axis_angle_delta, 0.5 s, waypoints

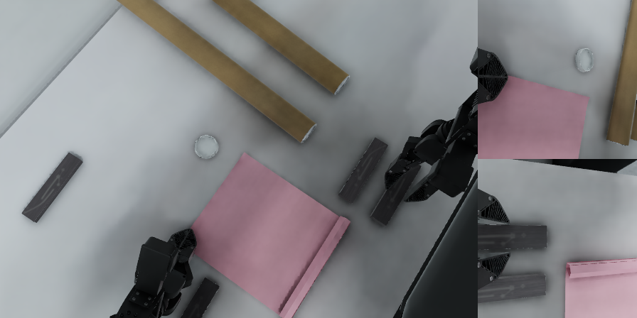R 100 -238 41, -1 38 -93, 99 12 4, 35. L 331 81 18, 25 -68 -69, -94 -34 0, 0. Camera 194 96 844, 19 -22 -96, -76 -66 0

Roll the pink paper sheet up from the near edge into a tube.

right position: -1.3 6.7 1.3; rotation: 0.50 -0.86 0.06 8.7; gripper: 0.0
left position: -0.3 0.2 -0.5; rotation: 0.57 0.74 0.36 0.8
